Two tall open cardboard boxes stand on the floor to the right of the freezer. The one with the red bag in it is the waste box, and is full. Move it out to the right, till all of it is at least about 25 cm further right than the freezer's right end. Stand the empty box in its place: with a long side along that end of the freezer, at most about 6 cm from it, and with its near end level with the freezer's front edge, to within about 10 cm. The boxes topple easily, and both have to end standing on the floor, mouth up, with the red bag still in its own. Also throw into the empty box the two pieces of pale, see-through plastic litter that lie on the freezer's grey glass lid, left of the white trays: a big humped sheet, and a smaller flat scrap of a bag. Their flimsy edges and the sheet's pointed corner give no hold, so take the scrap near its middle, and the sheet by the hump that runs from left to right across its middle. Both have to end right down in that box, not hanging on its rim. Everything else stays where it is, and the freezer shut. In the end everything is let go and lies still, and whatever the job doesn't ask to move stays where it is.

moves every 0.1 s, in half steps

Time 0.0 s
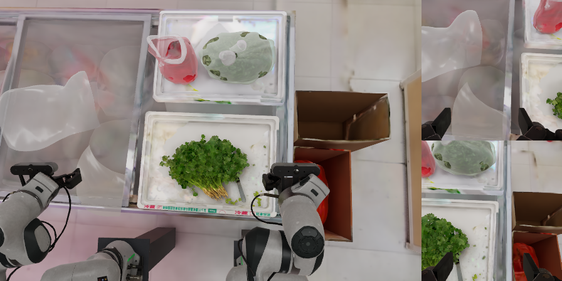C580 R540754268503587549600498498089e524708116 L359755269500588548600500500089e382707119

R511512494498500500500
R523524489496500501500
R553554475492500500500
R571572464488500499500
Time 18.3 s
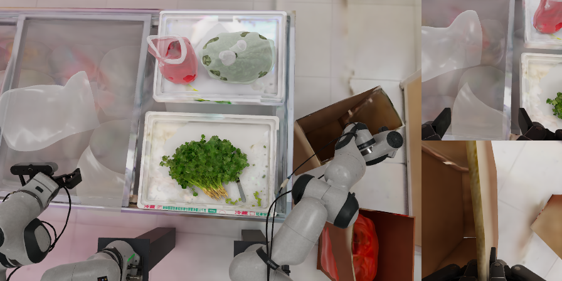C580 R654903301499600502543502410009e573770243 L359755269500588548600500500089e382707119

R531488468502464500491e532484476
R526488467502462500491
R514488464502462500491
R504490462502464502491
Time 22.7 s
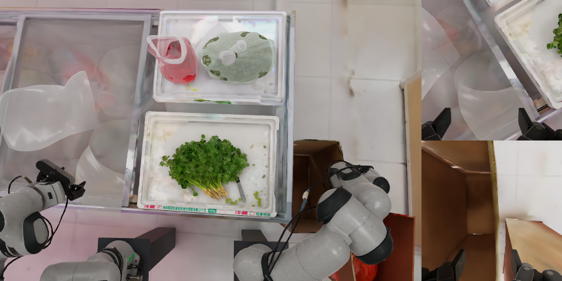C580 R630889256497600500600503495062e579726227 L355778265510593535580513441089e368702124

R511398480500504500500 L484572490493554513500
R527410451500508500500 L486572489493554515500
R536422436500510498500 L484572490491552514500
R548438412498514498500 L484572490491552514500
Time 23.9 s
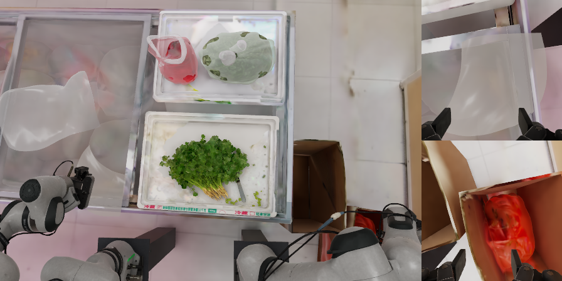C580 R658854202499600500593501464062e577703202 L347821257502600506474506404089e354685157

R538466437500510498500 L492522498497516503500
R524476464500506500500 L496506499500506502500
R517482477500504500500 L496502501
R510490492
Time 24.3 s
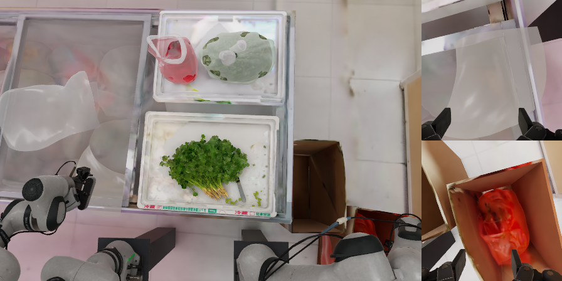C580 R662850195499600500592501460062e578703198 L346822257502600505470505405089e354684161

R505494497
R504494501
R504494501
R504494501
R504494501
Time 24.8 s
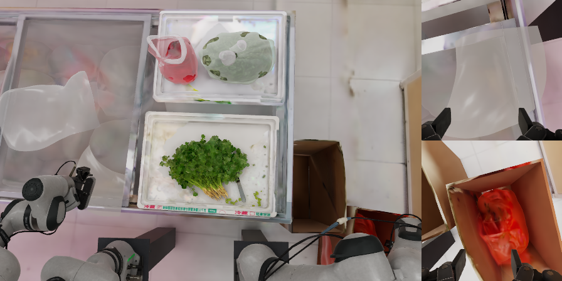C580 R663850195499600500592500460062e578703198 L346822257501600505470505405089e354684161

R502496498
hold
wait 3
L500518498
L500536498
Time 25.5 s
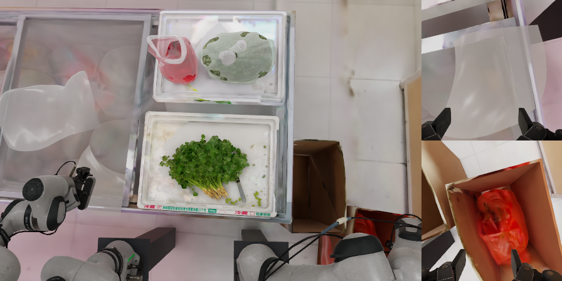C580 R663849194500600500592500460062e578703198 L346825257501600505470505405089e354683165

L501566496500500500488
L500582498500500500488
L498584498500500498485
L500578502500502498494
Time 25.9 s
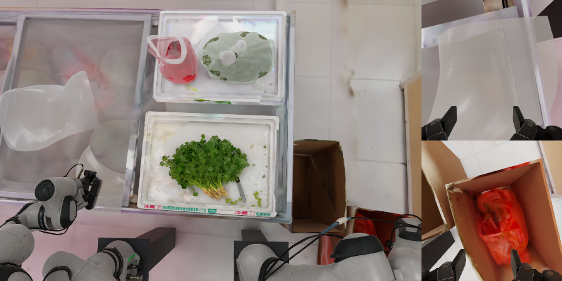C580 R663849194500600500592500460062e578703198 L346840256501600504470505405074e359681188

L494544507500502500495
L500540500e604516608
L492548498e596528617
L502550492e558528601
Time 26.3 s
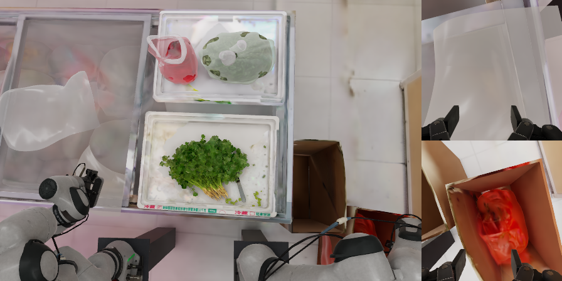C580 R663849194500600500592500460062e578703198 L344845257500600505470505405072e369682202

L509552488e520528586
L515542487500500498460e500522559
L517528489501500496460e487512534
L514516493501500496460e486508517
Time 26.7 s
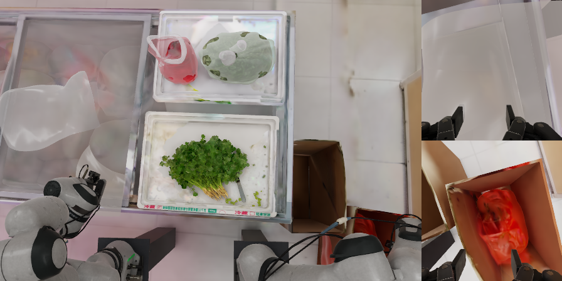C580 R663849194500600500592500460062e578703198 L345850256501600505470505405054e371685211

L508506500500500498460
L503500503500500500460
L505500497500500500461
L502502492498500498472
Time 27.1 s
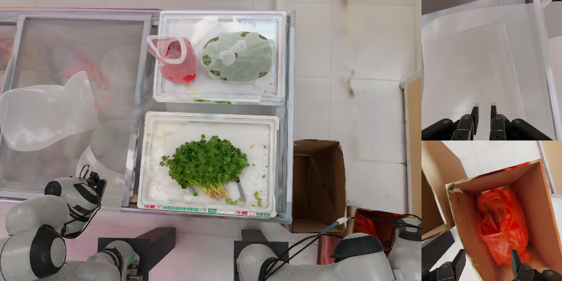C580 R663849194500600500592500460062e578703198 L345850256501600505470505405014e371685211

L503500497498500498482
L504500501500500498491
L502500500500500500492
L502500498500500500492
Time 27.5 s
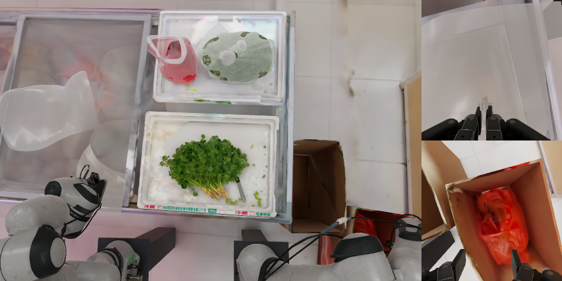C580 R663849194500600500592500460062e578703198 L346850256501600505470505405009e370685210

L498484500
L500470500
L503432505
L501406504
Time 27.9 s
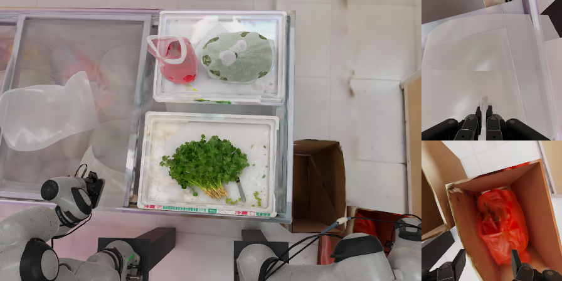C580 R663849194500600500592500460062e578703198 L346844257502600505470505405009e368682198

L503380507e472478300
L503354505e491492277
L515352505498496502492e505508296
L536376512497494497492
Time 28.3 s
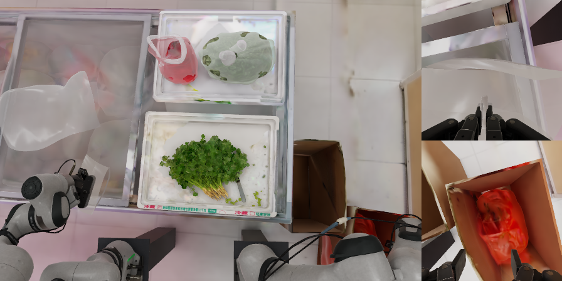C580 R663849194500600500592500460062e578703198 L349818259503600505471506404009e366681163

L573410530494496490492
L588412537494494489492
L603406536493492484492
L607408535493492484492
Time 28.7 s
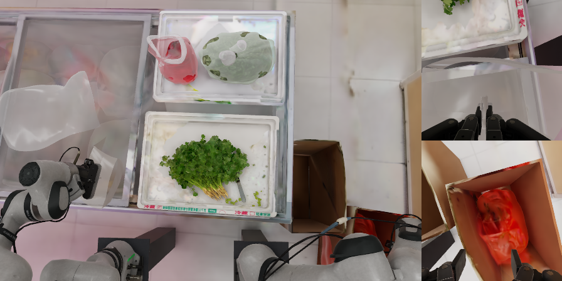C580 R663849194500600500592500460062e578703198 L368799266512599501476504403009e365683156

L610414538493494486492
L610412540495492487492
L611420534493492484492
L614426531493494484492
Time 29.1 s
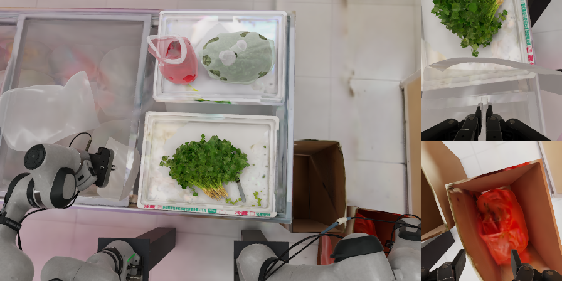C580 R663849194500600500592500460062e578703198 L391782273522597498482502402009e364682159

L621438526495494485492
L624444523495492485492
L628456513495494485492
L629462509497494485492
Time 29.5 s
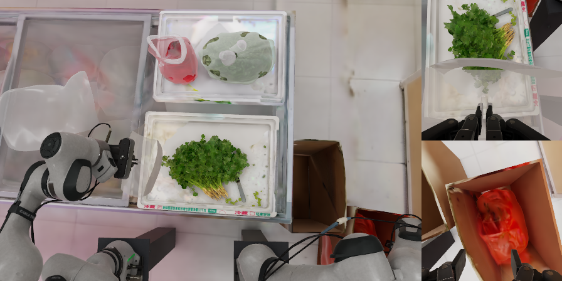C580 R663849194500600500592500460062e578703198 L417771277533594496487501401009e365681165

L636474503498494483492
L641480500499494484492
L644492494499496484492
L649498491499496484492
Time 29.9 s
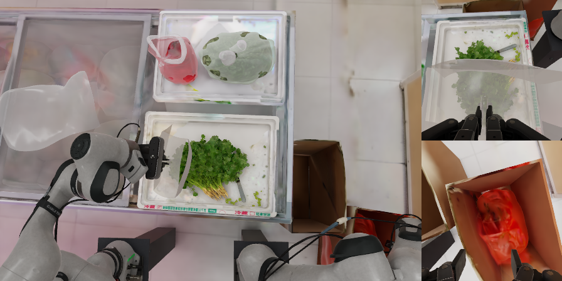C580 R663849194500600500592500460062e578703198 L446768275544590496490501401009e368680171

L648504489499494484492
L648504489499494484492
L652502488499496484492
L652502488499496484492
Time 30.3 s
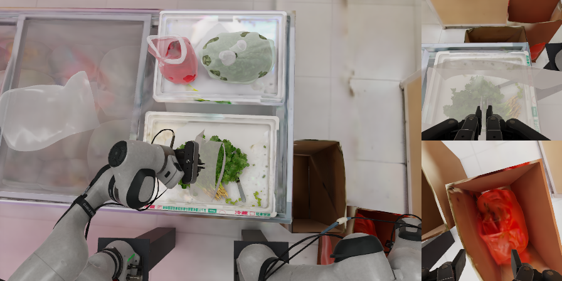C580 R663849194500600500592500460062e578703198 L477769272554584497493501400009e376679180

L650502489499494484492
L650502487499494484492
L650502489499496484492
L652502490500496482492
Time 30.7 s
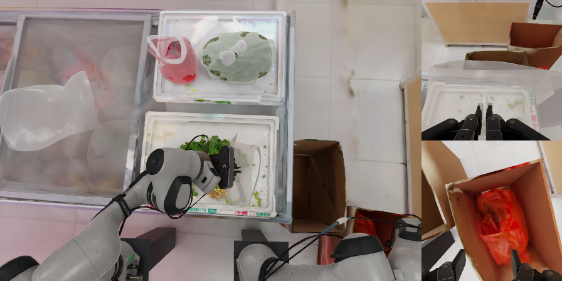C580 R663849194500600500592500460062e578703198 L508770268563578499497501400009e388681190

L652500490500494482492
L652502488499494484492
L652500488499496484492
L652500490499496484492
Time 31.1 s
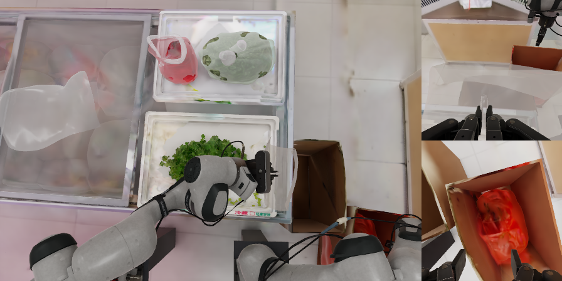C580 R663849194500600500592500460062e578703198 L539771265572570500500501400009e403688201

L647506491499494484492
L641510490499494484492
L629524491501496486492
L619534491501496488492
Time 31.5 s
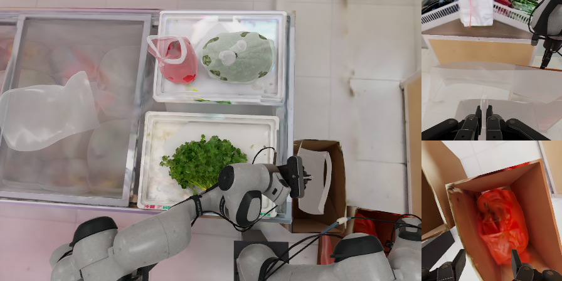C580 R663849194500600500592500460062e578703198 L567775262578562503503500400009e420700209

L604550494500496490492
L593560494500498492492
L577576496499498494492
L566582496
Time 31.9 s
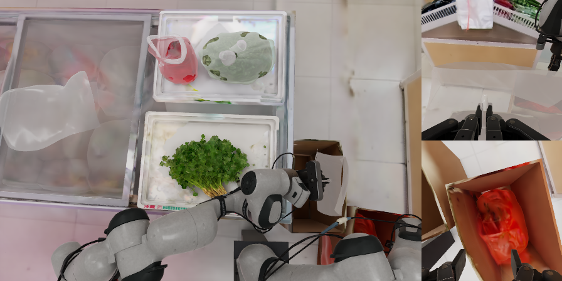C580 R663849194500600500592500460062e578703198 L584791260581559503505500400009e434717213

L554596495
L548602496
L546604498
L546604498
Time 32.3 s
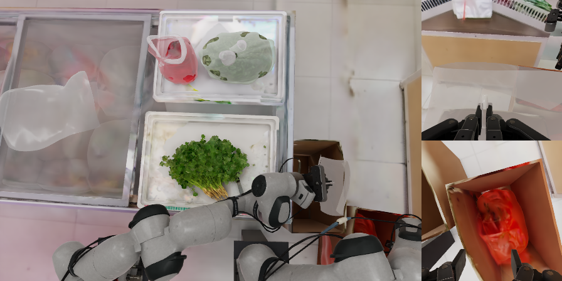C580 R663849194500600500592500460062e578703198 L593813258581559503504500400009e444737214

L542592497
L537582500
L526548502
L518528502
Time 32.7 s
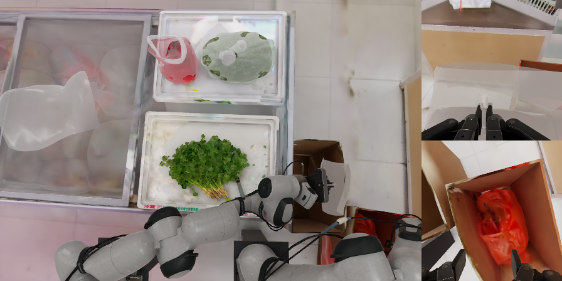C580 R663849194500600500592500460062e578703198 L599829257581558504505500400009e449755212

L508506502
L503500503
hold
hold
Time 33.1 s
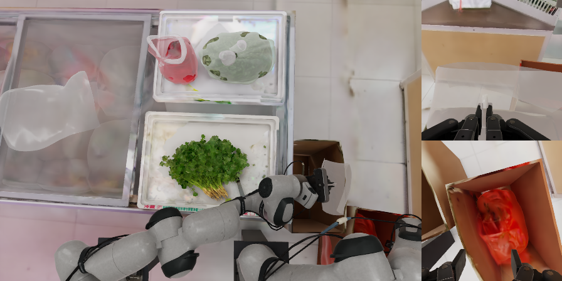C580 R663849194500600500592500460062e578703198 L599830257581558504505500400009e449757211

hold
hold
hold
L495496503500500498540
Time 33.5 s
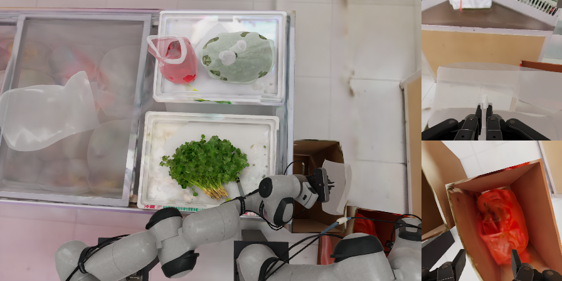C580 R663849194500600500592500460062e578703198 L599829257581558504505500400009e449756212

L491494504500500498540
L476486509500500500540
L467480511500500502540
L452470516500500500540
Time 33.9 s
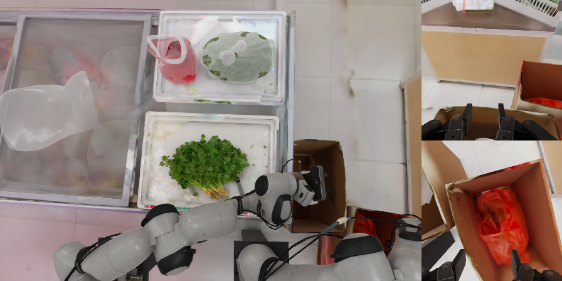C580 R663849194500600500592500460062e578703198 L595826260582558504505500400043e446749216

L441468518500502500540
L424462522500502500540
L416452527500502500532
L401444530500502500522
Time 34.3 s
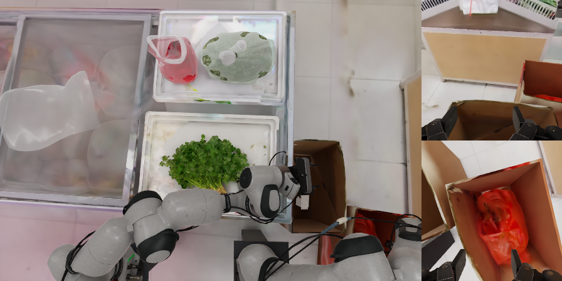C580 R663849194500600500592500460062e578703198 L580818267582557504505500400081e434734227

L393442532500502502513
L382436536
L379432537
L376438535
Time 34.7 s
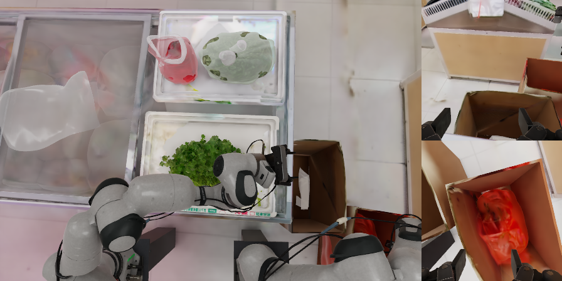C580 R663849194500600500592500460062e578703198 L557804277582558505506500400089e415717235

L374444536499502504500
L370454535500502508500
L368460533499502512500e414418461
L362476534499502516500e425426449
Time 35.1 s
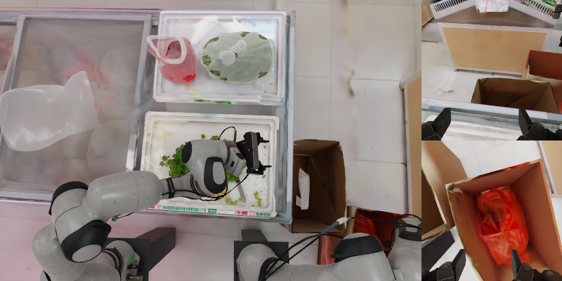C580 R663849194500600500592500460062e578703198 L530795286578562504506500400089e396701231

L355488536498504518500
L353494538500502520500
L356496534499502522500
L354502534499502524500
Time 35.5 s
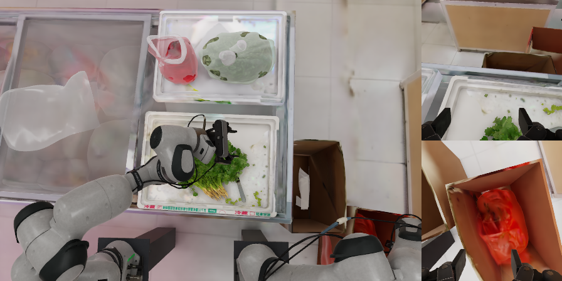C580 R663849194500600500592500460062e578703198 L500793295568573503504500400089e386690219

L353500538499502522500
L352500540499502522500
L355502536499502522500
L357500539497502524500
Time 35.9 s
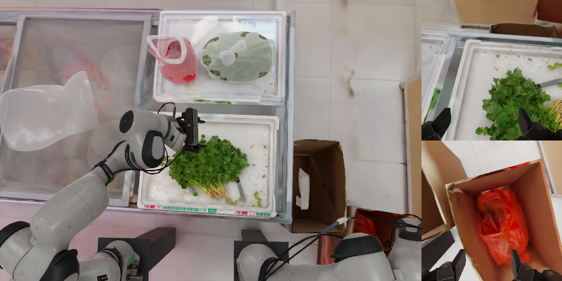C580 R663849194500600500592500460062e578703198 L469793305556583503504501400089e382685211

L355500538497502524500
L357498539499502522500
L357498539499502522500
L357500539499504522500
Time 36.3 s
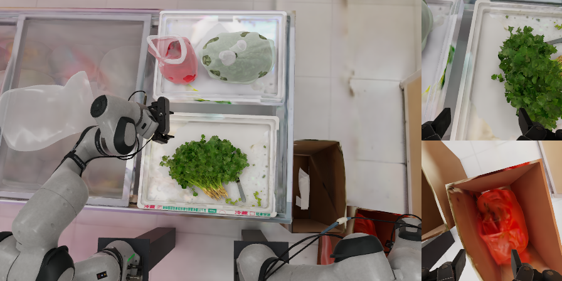C580 R663849194500600500592500460062e578703198 L438793314541591502503500400089e378684209

L358498541499504522500
L360498543498502520500
L364500542498502520500
L365502547498502518500
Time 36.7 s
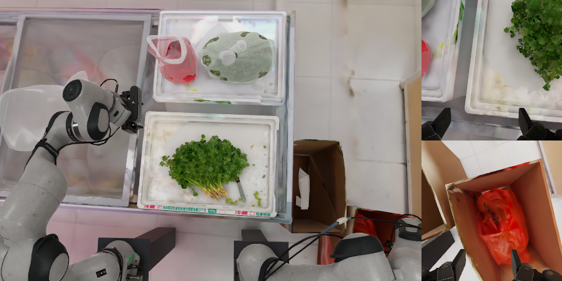C580 R663849194500600500592500460062e578703198 L408792324527596501502500400089e372686212

L367504547498504518500
L371504548499504516500
L373504548499502514500
L379504550499502512500
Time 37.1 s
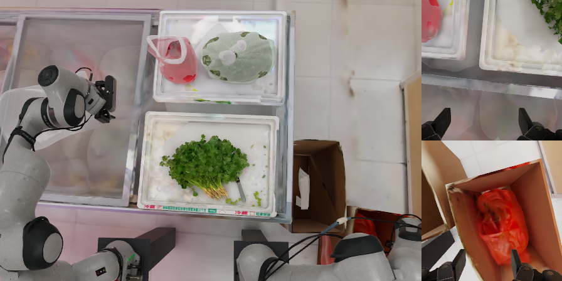C580 R663849194500600500592500460062e578703198 L379793334515599500502500400089e366690220

L379506550500502510500
L382508552500502508500
L384508553498502508500
L386508555498502508500
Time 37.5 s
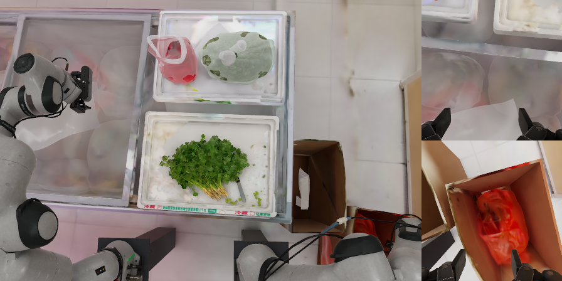C580 R663849194500600500592500460062e578703198 L353795345508600500502500400089e358697229

L387506558498502508500
L384506555501502506500
L384506555501502506500
L397506549499502506500
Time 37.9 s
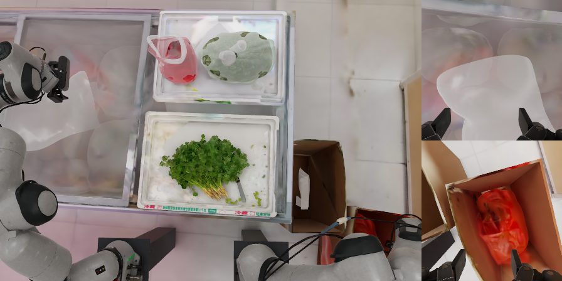C580 R663849194500600500592500460062e578703198 L328797356503600500502500400089e351708239

L413504545499502506500
L446502533
L467498520
L490498508
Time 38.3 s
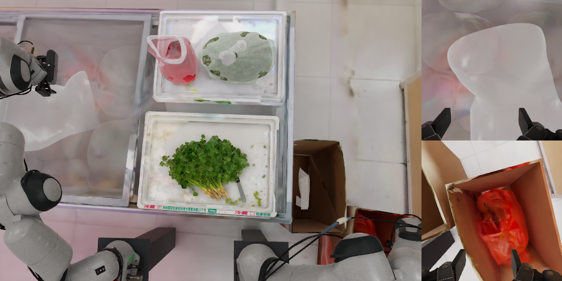C580 R663849194500600500592500460062e578703198 L317798362500600500502500400089e348719245

hold
L504500501
hold
hold
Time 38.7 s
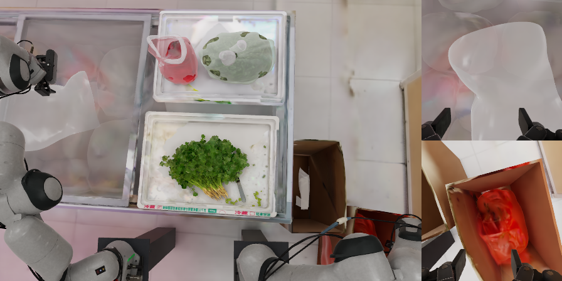C580 R663849194500600500592500460062e578703198 L317798362500600500501500400089e348720246

hold
hold
L504514501
L504530501
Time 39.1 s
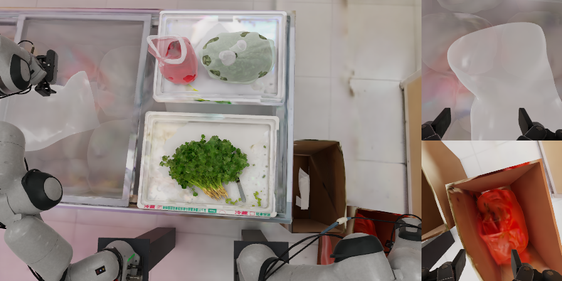C580 R663849194500600500592500460062e578703198 L317799362501600500501500400089e348720246

L507560504
L507578506
L507586508
L507582508502498502500
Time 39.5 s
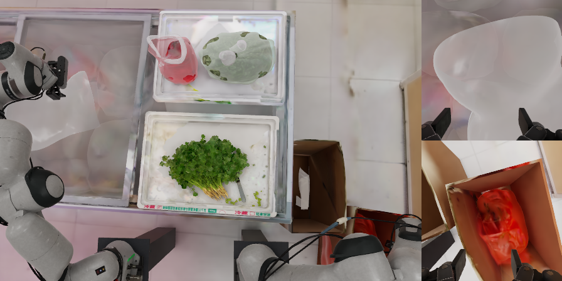C580 R663849194500600500592500460062e578703198 L319815363501600500501500400089e347724248

L507576506
L505574503
L499570504
L497568503
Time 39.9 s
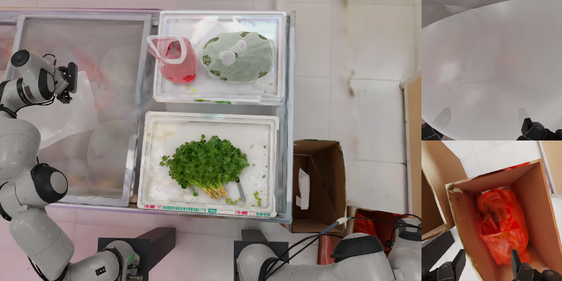C580 R663849194500600500592500460062e578703198 L320831363501600500502500400089e347729251

L498560502
L500556502
L498538502
L498524502
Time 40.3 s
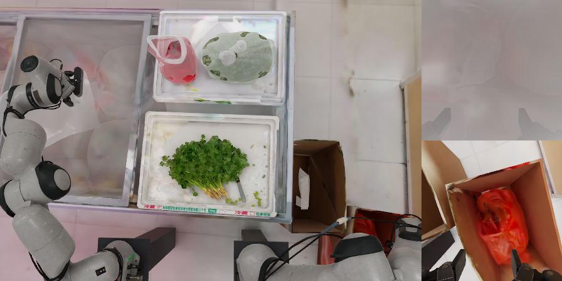C580 R663849194500600500592500460062e578703198 L320841363501600500502500400089e346734252

L497504503500500502460
L500496502500500502460
L500498502500500502460
L498500500500498500460
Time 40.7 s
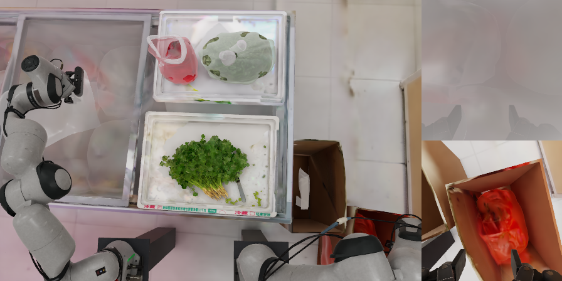C580 R663849194500600500592500460062e578703198 L320841363500600500502500400065e346734253

L498500500500498500460
L498500500500500500460
L500500500500500500460
L500500500500500500460
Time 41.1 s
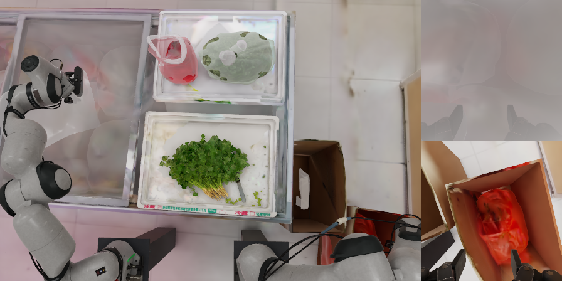C580 R663849194500600500592500460062e578703198 L320841363500600500502500400063e346734252

L502482498
L503466497
L510424492
L513396486
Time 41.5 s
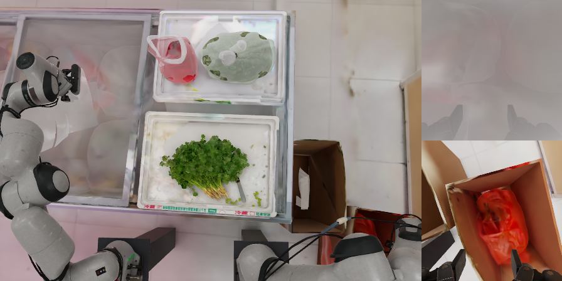C580 R663849194500600500592500460062e578703198 L321831363500600500502500400063e347729250

L516376485
L516378483
L517384485
L517386485
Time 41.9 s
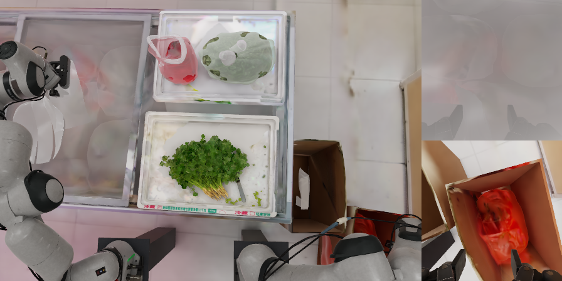C580 R663849194500600500592500460062e578703198 L324805360500600500502500400063e350716244

L525386479498500498490
L535390473499500496490
L547398463500500492490
L555404455500500490490
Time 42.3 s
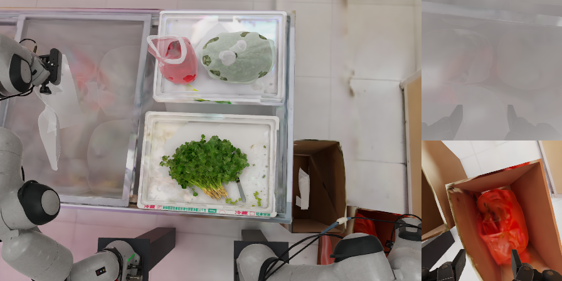C580 R663849194500600500592500460062e578703198 L332782355504600500502500400063e354705237

L568412443501500488490
L577416437499500485490
L589422427499500484490
L595428422500500482490
